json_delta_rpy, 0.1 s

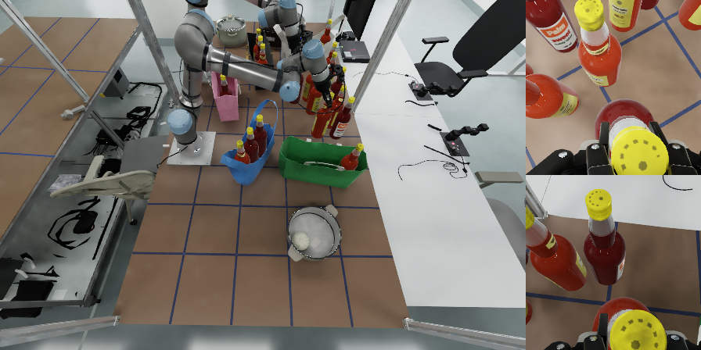R 745 -283 289, 45 6 -89, 13 -99 0, 37. L 617 -3 298, 32 -18 -93, -50 -87 0, 37. Camera 425 -1127 1007, 0 50 -86, 100 2 1

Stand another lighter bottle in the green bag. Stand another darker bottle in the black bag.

{"right": {"position": {"x": 0.4, "y": -9.5, "z": 13.5}, "rotation": {"roll": 0.0, "pitch": 0.0, "yaw": -0.2}, "grip": 0.00}, "left": {"position": {"x": -5.4, "y": 16.6, "z": 14.5}, "grip": 0.01}}
